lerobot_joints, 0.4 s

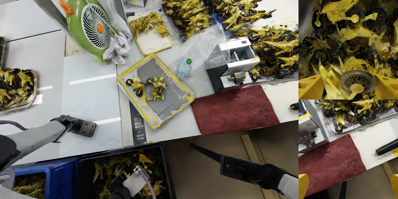R joints -12 77 97 -83 -5 -11, 280 -443 303, 47 -1 -88, 0 -100 1, 94. L joints -116 113 78 -52 -1 -84, -156 64 30, 0 -6 -100, -52 -85 5, 55. Camera 78 2 540, 24 13 -96, 23 -97 -7
{"right_j1.pos": -11.8, "right_j2.pos": 77.4, "right_j3.pos": 97.5, "right_j4.pos": -82.7, "right_j5.pos": -4.9, "right_j6.pos": -10.5, "right_grip.pos": 100, "left_j1.pos": -115.6, "left_j2.pos": 112.9, "left_j3.pos": 77.8, "left_j4.pos": -52.1, "left_j5.pos": -1.0, "left_j6.pos": -83.8, "left_grip.pos": 59}

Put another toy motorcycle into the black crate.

{"right_j1.pos": -11.8, "right_j2.pos": 77.4, "right_j3.pos": 97.5, "right_j4.pos": -82.7, "right_j5.pos": -4.9, "right_j6.pos": -10.5, "right_grip.pos": 100, "left_j1.pos": -115.8, "left_j2.pos": 117.4, "left_j3.pos": 76.4, "left_j4.pos": -50.0, "left_j5.pos": 0.6, "left_j6.pos": -81.3, "left_grip.pos": 15}
